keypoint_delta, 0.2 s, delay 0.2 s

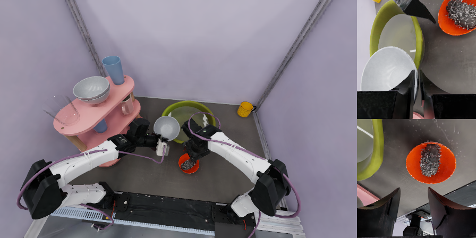R 66 692 314, -2 97 22, 46 21 -86, 51. L -49 655 370, 83 51 22, -19 63 -75, 7. Camera 827, 2 79 62, 100 -2 0

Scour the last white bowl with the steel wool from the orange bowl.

R502514492511509489514499478 L500500500501496505499504495
